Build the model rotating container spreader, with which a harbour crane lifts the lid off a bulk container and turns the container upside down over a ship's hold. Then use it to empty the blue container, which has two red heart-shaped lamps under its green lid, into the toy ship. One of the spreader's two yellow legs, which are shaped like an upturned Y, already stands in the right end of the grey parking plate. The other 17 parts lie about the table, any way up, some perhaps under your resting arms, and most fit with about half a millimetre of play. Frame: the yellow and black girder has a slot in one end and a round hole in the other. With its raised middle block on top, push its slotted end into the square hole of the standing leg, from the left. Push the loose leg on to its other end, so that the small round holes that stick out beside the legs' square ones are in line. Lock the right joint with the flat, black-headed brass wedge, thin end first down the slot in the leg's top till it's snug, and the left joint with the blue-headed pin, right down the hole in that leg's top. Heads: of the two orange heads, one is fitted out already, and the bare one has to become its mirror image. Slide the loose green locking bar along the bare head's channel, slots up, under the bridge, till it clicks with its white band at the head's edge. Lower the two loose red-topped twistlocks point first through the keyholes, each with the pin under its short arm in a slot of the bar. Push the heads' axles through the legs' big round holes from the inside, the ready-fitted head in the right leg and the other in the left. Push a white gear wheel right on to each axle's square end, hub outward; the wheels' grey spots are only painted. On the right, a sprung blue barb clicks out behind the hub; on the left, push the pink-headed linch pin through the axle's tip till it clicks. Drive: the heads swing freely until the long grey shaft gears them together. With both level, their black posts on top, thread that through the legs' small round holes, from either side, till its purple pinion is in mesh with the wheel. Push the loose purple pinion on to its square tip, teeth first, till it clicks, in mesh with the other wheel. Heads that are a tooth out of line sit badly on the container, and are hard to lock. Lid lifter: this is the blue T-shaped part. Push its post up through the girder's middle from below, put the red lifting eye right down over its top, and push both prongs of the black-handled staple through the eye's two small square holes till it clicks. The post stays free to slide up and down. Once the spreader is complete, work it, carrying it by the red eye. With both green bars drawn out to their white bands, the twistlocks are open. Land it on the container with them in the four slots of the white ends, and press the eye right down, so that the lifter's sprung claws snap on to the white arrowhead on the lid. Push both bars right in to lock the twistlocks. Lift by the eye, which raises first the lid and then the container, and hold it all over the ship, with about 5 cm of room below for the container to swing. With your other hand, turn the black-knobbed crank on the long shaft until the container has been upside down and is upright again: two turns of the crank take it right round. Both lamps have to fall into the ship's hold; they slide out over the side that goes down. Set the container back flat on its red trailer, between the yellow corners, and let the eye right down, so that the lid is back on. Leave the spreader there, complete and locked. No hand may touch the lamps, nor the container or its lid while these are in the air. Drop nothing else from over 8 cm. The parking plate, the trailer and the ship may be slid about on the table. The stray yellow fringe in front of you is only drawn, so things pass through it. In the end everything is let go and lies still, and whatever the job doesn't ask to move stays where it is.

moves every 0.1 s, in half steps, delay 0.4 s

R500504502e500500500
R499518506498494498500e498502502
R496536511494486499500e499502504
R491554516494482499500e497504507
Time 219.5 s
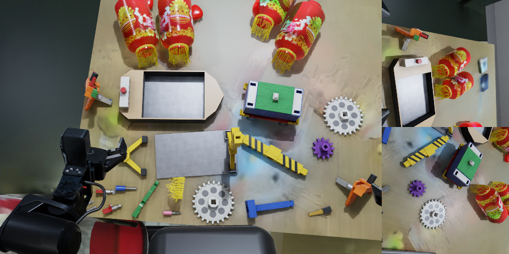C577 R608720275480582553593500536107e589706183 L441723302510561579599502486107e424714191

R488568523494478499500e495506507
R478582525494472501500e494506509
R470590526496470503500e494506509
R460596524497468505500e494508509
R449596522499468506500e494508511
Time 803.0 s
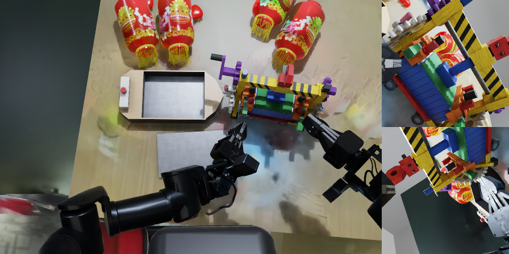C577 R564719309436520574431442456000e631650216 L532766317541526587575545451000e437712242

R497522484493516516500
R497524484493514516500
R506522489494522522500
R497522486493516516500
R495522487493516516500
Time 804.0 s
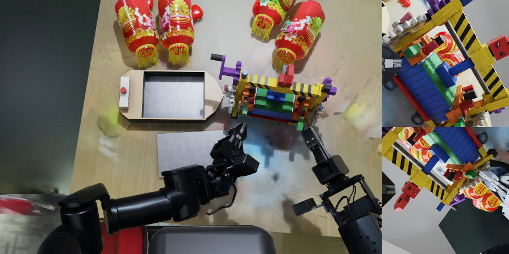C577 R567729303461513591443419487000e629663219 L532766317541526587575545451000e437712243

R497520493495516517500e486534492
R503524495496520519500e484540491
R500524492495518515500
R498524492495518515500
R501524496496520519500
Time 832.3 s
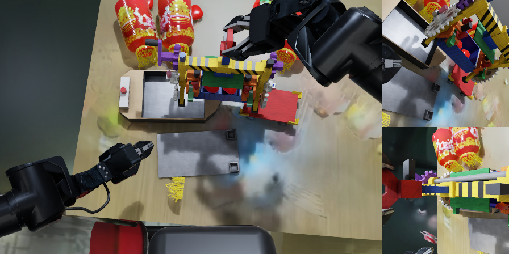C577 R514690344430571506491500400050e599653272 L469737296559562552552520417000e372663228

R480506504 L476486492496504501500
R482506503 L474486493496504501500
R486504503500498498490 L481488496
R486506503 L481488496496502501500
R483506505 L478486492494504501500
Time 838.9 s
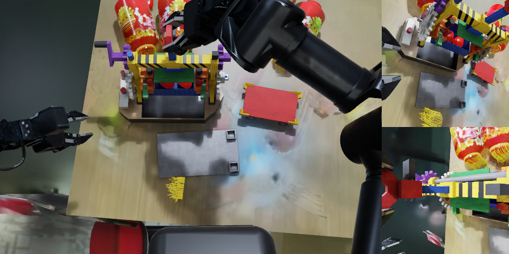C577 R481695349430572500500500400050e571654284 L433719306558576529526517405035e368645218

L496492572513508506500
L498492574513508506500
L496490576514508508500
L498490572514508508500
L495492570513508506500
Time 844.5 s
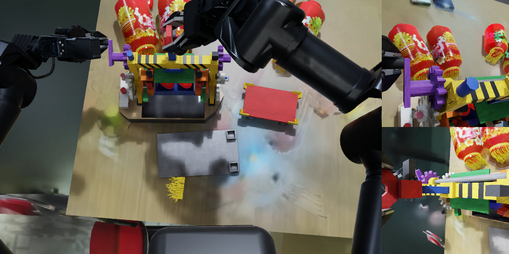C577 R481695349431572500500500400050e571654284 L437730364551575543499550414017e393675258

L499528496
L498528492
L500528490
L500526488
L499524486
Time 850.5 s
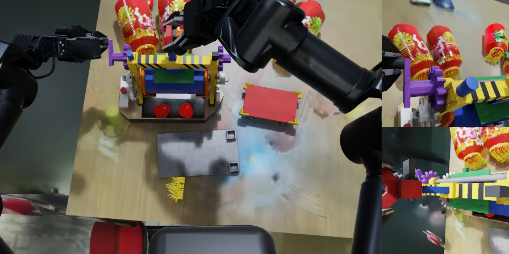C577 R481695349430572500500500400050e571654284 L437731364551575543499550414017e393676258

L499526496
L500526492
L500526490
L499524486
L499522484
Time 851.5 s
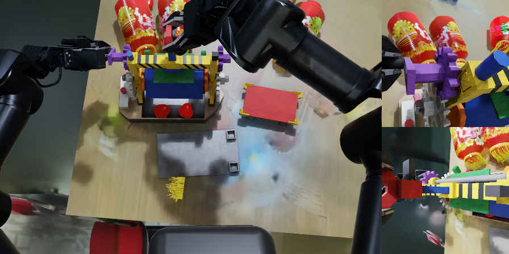C577 R481695349430572500500500400050e571654284 L437742363551575543499550414017e395680258

L499504476
L499500476
L499498474
L499494476
L499492476
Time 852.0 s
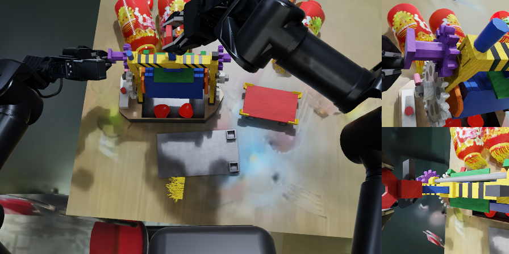C577 R481695349431572500500500400050e571654284 L437744357551575543498550414017e392680253

L500488478
L500486480
L499482482
L499480484
L500478488
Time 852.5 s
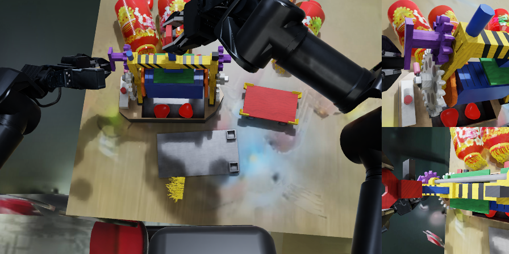C577 R481695349431572500500500400050e571654284 L437743351551575543498550414017e387679248

L500478490
L500474492
L499474496
L500474500
L500472502
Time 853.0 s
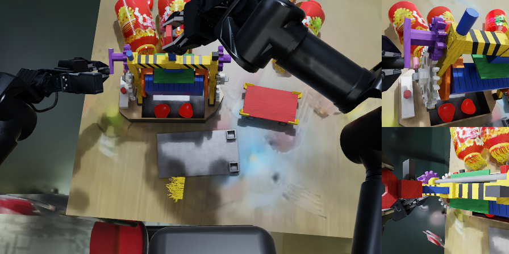C577 R481695349431572500500500400050e571654284 L437739348551575543498550414017e384677245

L502470508
L500470510
L501472514
L501472516
L502476520
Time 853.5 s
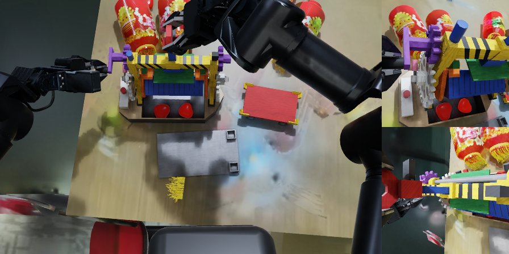C577 R481695349430572500500500400050e571654284 L437734347550575542498550413017e382674244

L503476524
L503480526
L501482526
L499486527
L499490529
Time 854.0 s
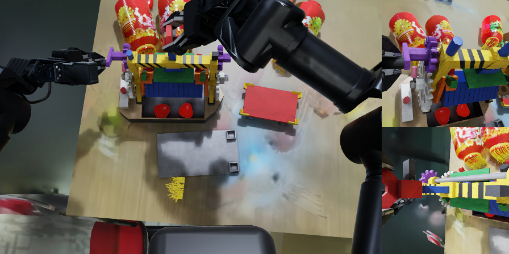C577 R481695349430572500500500400050e571654284 L437729350550576542498549413017e383673246

L499494529e520512521
L499498529
L499500516
L499504515
L499504515
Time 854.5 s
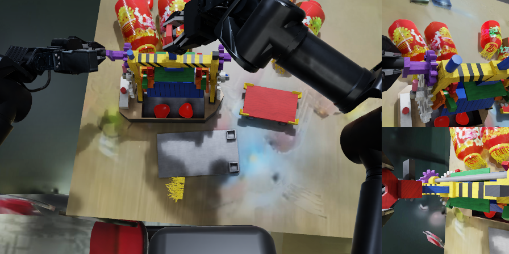C577 R481695349431572501499500400050e571654284 L437726355551575542498550413017e386674250

L499504515
L498504509
L498504509
L498506509
L498508511
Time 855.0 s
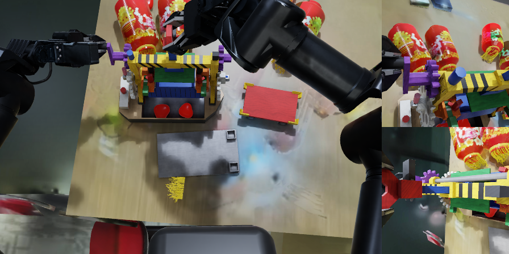C577 R481695349431572500500500400050e571654284 L437726360551575543498550414017e389676253

L498508511
L499506506
hold
hold
hold
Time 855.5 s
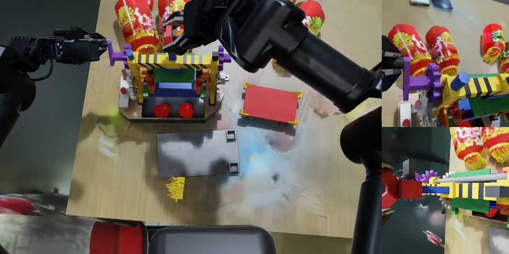C577 R481695349431572500500500400050e571654284 L437728362551575543498550414017e391676255

hold
L498500500498500500516
L498500500498500500516
L498500500500498500514
hold
hold
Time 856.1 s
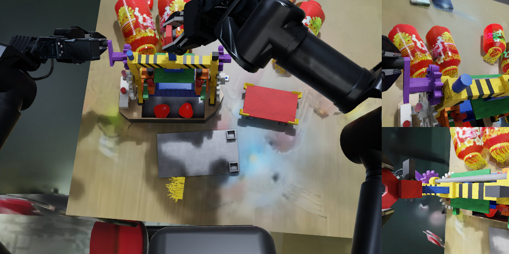C577 R481695349431572500500500400050e571654284 L437728362551575542498550413017e392676256

hold
hold
L495490495
L490480490
L492484491
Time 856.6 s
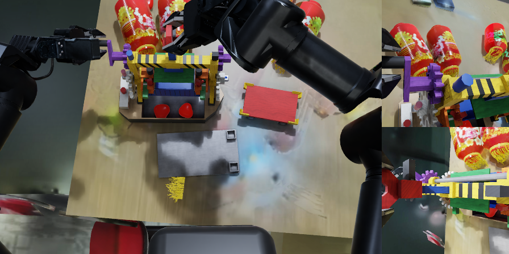C577 R481695349431572500500500400050e571654284 L437728362550575542499550413032e391676256

L492484491
L489482488
L483476487
L488480488
R510498498 L488480490
R520494496 L488480488
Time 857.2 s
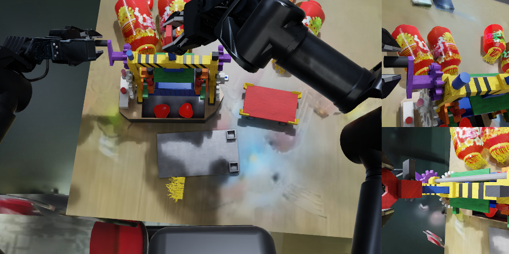C577 R481695349431572500500500400050e572654284 L435725360550575543499550413032e389675254

R526492497 L485478487
R522492496500502500490 L488480488
R522490496 L493490493
R526490495500502502490 L500496498
R530490496
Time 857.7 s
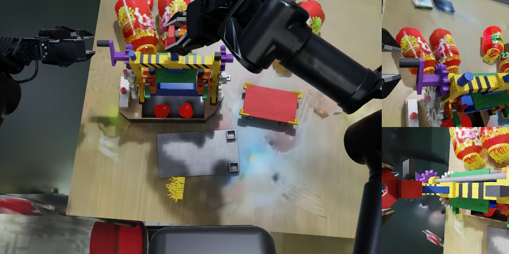C577 R483695349431572500500500400050e574654283 L431720358550575543499550413032e385672251

R532492498
R524494497500502500490
R524494495
R525494493498502502490
R529494494498504502490
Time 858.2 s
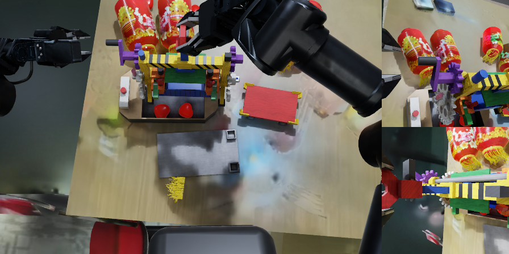C577 R489693348430572502499501400050e580654282 L430718356550575543499550413032e384671249

R532496496
R532496496
R520496496
R518496497500502500490
R521496494
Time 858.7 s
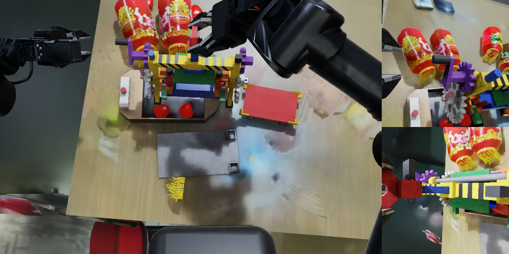C577 R495691346430571503497501400050e585653280 L430718356550575543499550413032e384671249

R529496494
R532498496500504500490
R532496496
R520498496
R520498496
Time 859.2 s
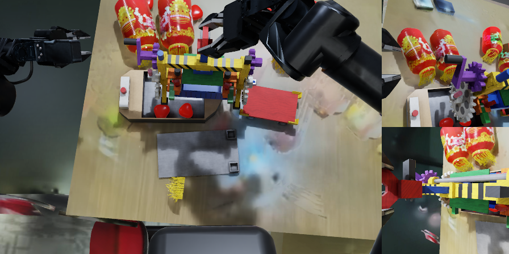C577 R502690345430572504496501400050e590653278 L430718356550575543499550413032e384671249

R523498493
R529498494498502502490
R532500496
R532500496500504500490
R520498496
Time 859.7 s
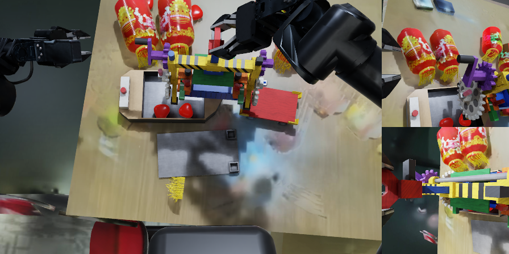C577 R508689344430572505494501400050e595653275 L430718356550575543499550413032e384671249

R520500496
R524500495
R529500494
R531500494500502502490
R531502494
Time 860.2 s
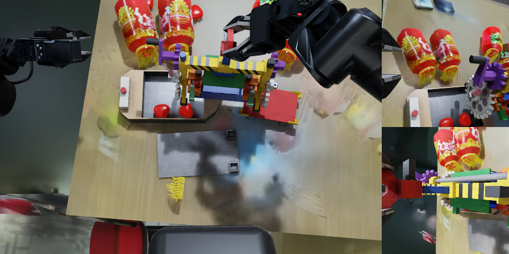C577 R514689343430572506493502400050e600652272 L430718356550575543499550413032e384671249

R520502496
R520502496498502500490
R524500495
R529502494500504500490
R532502496
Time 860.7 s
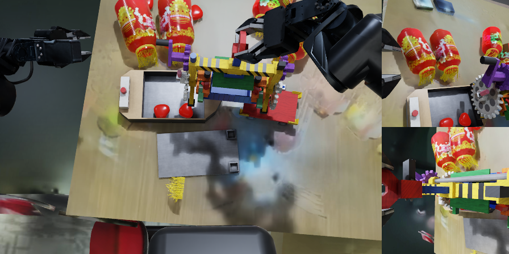C577 R521689342430571507492502400050e605652268 L430718356550575543499550413032e384671249

R532504496
R520502496
R520504496
R524504495498502502490
R532504496
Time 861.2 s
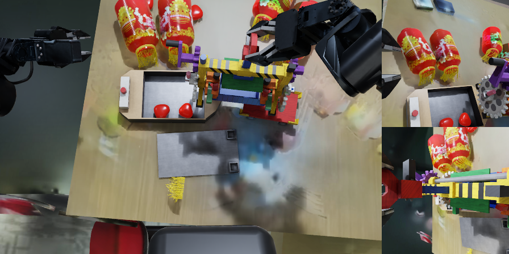C577 R527689341430571508490502401050e608652265 L430718356550575543499550413032e384671249

R533506494
R531504494500504500490
R520504496
R520504496
R524506495
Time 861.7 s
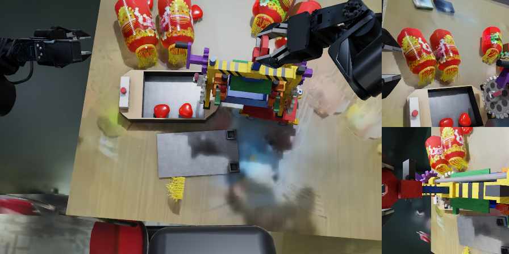C577 R533690340430571509489501401050e611652262 L430718356550575543499550413032e384671249

R530508496
R532508496500502500490
R534510495
R522506496
R520508496498504500490
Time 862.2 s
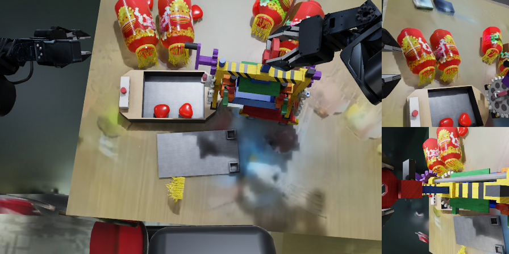C577 R538691339430571510488502401050e614652258 L430718356550575543499550413032e384671249

R524508495
R529510494
R531510494
R526510497500504500490
R524512497
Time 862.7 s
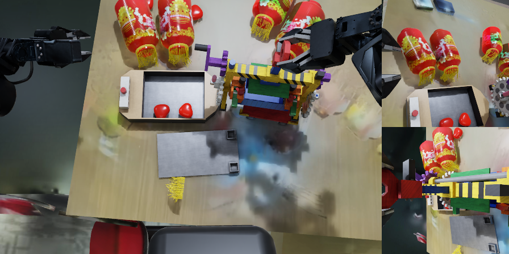C577 R544692338430571511486502401050e617652255 L430718356550575543499550413032e384671249

R520512496
R520512496
R518514497
R514512497
R510514498
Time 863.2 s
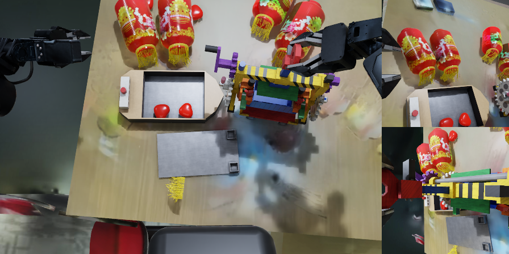C577 R550694337430571512485502401050e619652251 L430718356550575543499550413032e384671249

R507516497
R506518497
R506518499
R506516499
R506516499
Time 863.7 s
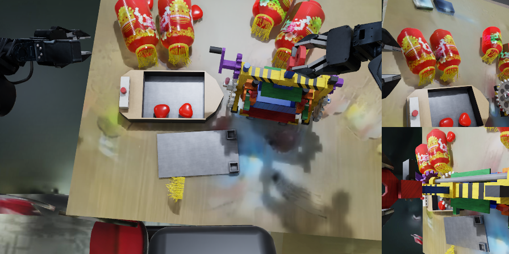C577 R553696337430570513485503401050e620653250 L430718356550575543499550413032e384671249

R504514499
R504514499
R504512499
R502512500
R502512500
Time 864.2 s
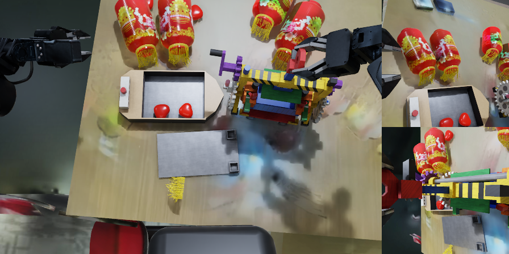C577 R554698336430570512485503401050e620653249 L430718356550575543499550413032e384671249

R502512498
R502512498
R500512498
R502512500
R502512500
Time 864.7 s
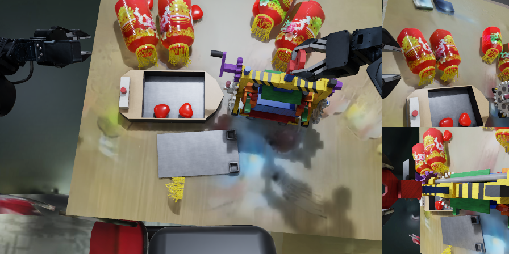C577 R554700336430571513485502401050e620654249 L430718356550575543499550413032e384671249

R500512500
R500512498
R500510498
R502508498
R502506500
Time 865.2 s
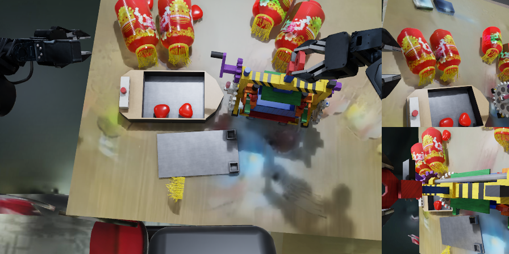C577 R554701336430571513485502401050e620654249 L430718356550575543499550413032e384671249

R502506500
R500504500
R500504498
R500504498
R502504498
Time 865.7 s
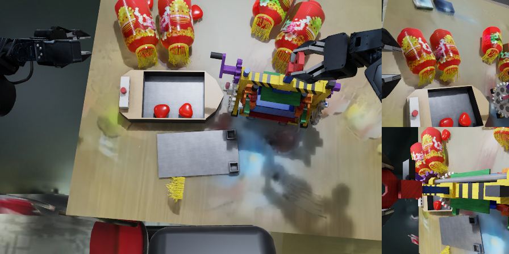C577 R554702336430571513485502401050e620655249 L430718356550575543499550413032e384671249

R502504498
R500504498
R500504498
R502504500
R502506500
R502504498
R500504498
R500504498
R502504498
R502504498
R500504498
R500504498
R502504500
R502506500
R502510500
R500514500
R500516500498502500490
R500516500
R502518500
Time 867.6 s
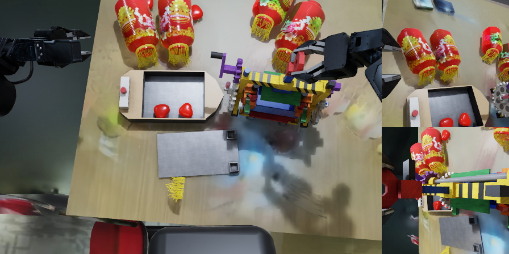C577 R554702336430571513485503401050e620655249 L430718356550575543499550413032e384671249

R500518498
R500518498
R500518498
R500514498
R500512498
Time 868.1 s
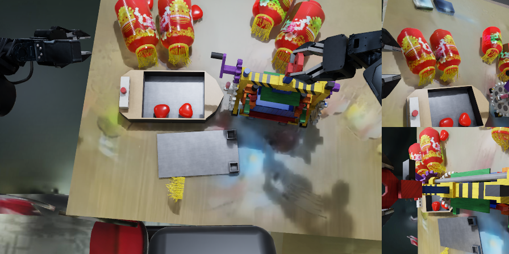C577 R554705337430571513484502401050e620656249 L430718356550575543499550413032e384671249

R500512500
R500512500
R502514498
R502512498
R502512498
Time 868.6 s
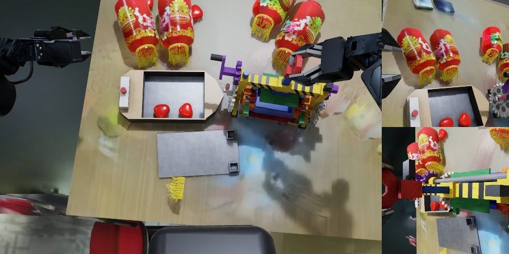C577 R554707337430571513484502401050e620656249 L430718356550575543499550413032e384671249

R502512498
R502514498
R502514498
R502514498
R502516498
